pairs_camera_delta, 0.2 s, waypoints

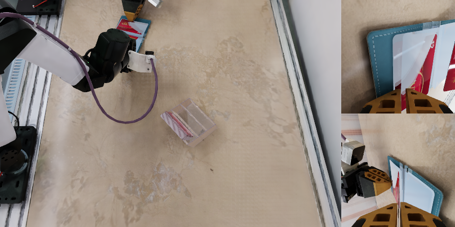R -116 -205 881, 25 -55 80, -16 79 59, 0. L -129 -314 974, -19 91 37, -20 34 -92, 0. Camera 753, 1 -44 -90

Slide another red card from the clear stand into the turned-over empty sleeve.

R: position x=+4 y=-3 z=+5 rotation rx=+0.6 ry=+1.4 rz=+0.6 | L: position x=+0 y=+0 z=+0
